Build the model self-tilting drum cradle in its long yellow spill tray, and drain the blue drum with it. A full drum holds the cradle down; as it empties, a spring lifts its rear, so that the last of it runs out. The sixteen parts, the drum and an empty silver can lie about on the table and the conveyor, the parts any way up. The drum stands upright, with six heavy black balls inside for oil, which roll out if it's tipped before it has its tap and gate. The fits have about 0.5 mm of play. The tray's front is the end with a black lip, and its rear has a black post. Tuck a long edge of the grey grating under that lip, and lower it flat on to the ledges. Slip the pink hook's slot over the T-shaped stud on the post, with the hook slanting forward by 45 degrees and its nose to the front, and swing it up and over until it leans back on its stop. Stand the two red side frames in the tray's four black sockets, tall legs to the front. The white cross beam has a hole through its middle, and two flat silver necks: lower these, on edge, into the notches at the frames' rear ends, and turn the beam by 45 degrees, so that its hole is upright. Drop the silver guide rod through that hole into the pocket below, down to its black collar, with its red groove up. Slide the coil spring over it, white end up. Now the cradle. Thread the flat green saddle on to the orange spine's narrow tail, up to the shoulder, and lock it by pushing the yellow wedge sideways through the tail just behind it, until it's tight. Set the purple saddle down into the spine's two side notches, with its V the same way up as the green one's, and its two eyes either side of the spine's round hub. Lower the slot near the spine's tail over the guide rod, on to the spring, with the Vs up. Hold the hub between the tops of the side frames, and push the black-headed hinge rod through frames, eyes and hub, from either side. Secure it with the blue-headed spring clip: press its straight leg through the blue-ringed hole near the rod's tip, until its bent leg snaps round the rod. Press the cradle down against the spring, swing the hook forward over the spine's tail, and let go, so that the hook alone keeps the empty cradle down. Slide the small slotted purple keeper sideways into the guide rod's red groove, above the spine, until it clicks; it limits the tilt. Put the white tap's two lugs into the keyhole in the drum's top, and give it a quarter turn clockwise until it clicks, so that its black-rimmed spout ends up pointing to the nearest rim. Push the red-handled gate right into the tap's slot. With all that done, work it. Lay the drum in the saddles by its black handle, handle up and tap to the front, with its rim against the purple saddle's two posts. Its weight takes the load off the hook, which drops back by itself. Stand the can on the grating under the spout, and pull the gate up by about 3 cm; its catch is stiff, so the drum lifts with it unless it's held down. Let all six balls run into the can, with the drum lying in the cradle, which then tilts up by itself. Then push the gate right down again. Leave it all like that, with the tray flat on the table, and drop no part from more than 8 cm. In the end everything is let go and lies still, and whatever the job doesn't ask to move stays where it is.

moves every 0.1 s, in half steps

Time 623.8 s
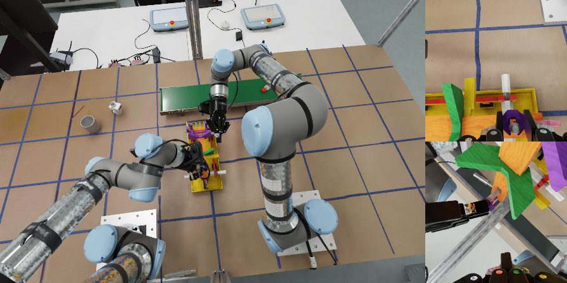C565 R503698342499530404568570521000 L489709319551586507510502401025

L494500499
L494500499
L494500499
L494500499
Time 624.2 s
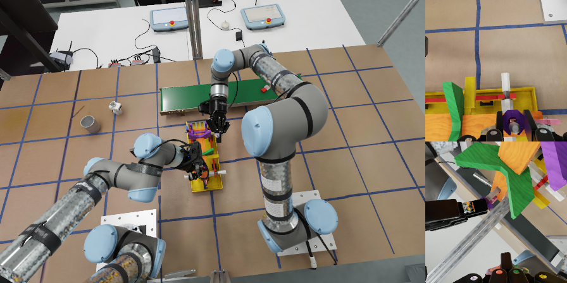C565 R503698342499530404568570521000 L488709319551586507510502401025

L494500499
L494500499
L494500499
L494500499
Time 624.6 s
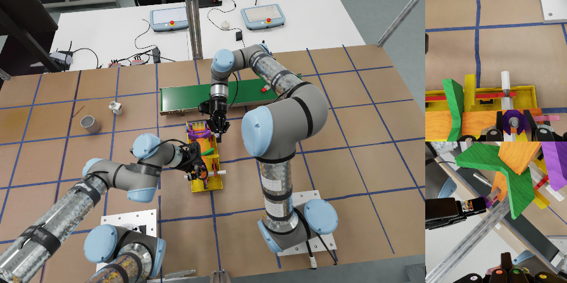C565 R503698342499530404568570521000 L488709319551586507510502401025

L496500500
L498500500
L502500500
hold
L504500500
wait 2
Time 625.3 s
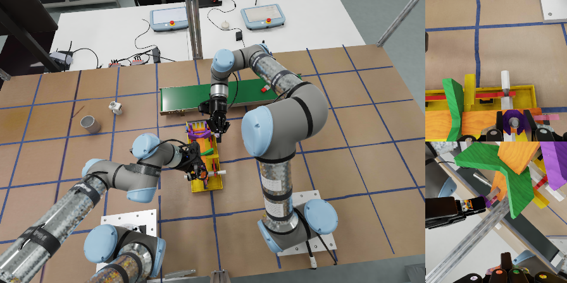C565 R503698342499530404568570521000 L487709319551586507511502401025

hold
hold
hold
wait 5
L500500500500500502528
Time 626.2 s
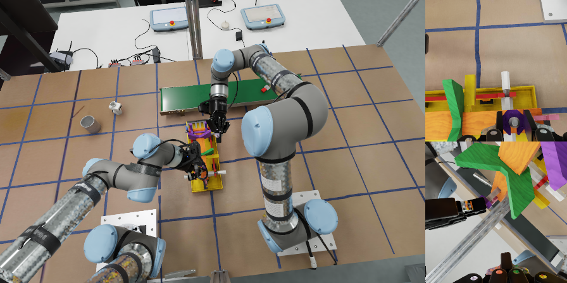C565 R503698342499530404568570521000 L488709319551586507510502401025

L500500500500500502528
L500500500500500502528
L500500500500500500528
L500500500500500500525
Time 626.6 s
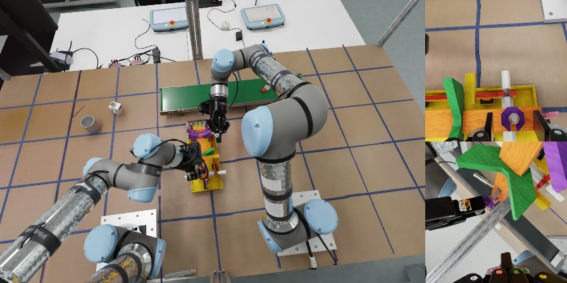C565 R503698342499530404568570521000 L488709319550586507510502401049

L500500500500500500508
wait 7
L494490499
L488480499
L482470498
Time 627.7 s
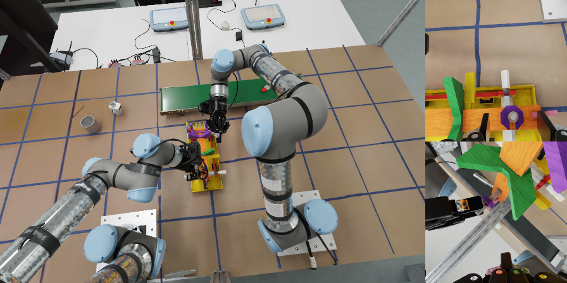C565 R503698342499530404568570521000 L487708319550586507510502401054

L478462497
L476458497
L474458497
L474456497
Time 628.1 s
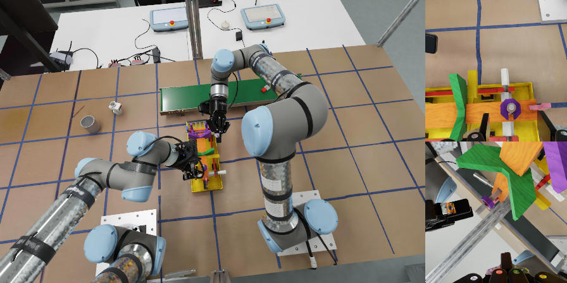C565 R503698342499530404568570521000 L484703318550586507510502401054

L478462497
L484470498
L490480499
L494488499
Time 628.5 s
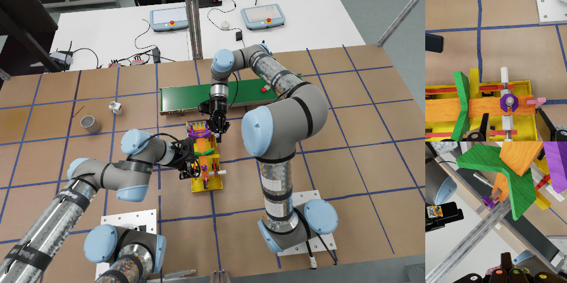C565 R503698342499530404568570521000 L482699318550586507510502401054

L498494500
hold
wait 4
L492500513
L473502551505502507500
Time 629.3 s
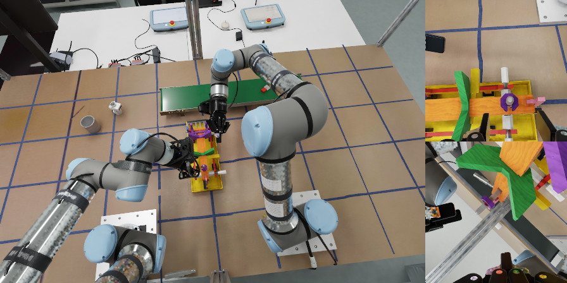C565 R503698342499530404568570521000 L482699318550586507510503401054

L442502606512506518500
L402506671518510531500
L352512733523514543500
L371512698519512539500
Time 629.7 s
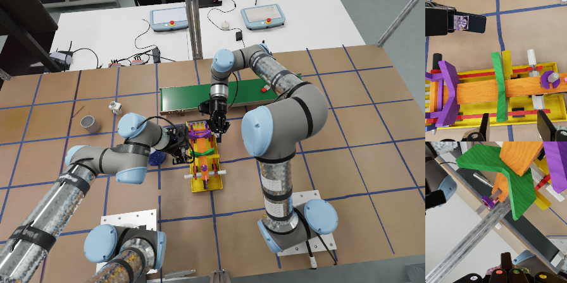C565 R503698342499530404568570521000 L472699336541590512506510401054

L330522733518514547500
L368520671512512536500
L316530711512516546500
L355526659508512535500
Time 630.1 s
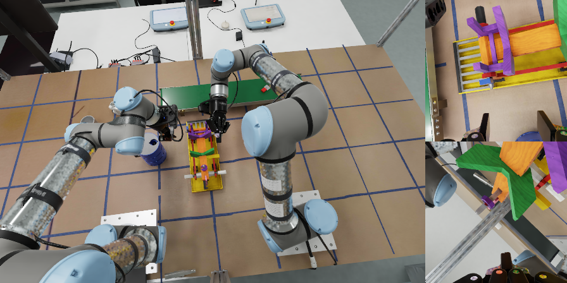C565 R503698342499530404568570521000 L454701361526595516498517401054

L296540698506516545500
L338534651504512535500
L280550682500516546500
L326542637500514536500
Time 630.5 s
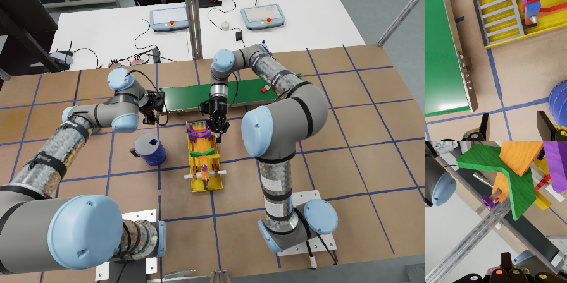C565 R503698342499530404568570521000 L432706382511598517490518402054

L270558661494518546500
L322546619496514534500
L274562631491516541500
L327548595492512531500
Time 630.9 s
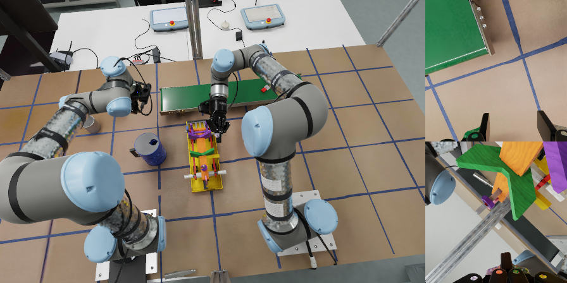C565 R503698342499530404568570521000 L408712398496599515481514403054

L290562603487514537500
L277568595483514536500
L319556574486512529500
L329556563487510527500
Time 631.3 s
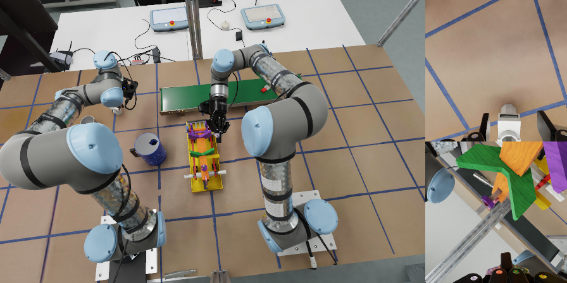C565 R503698342499530404568570521000 L384719410482598511474506404054

L368544544489508521500
L408532529492506515500
L441520517495504509500
L469512508497502506500
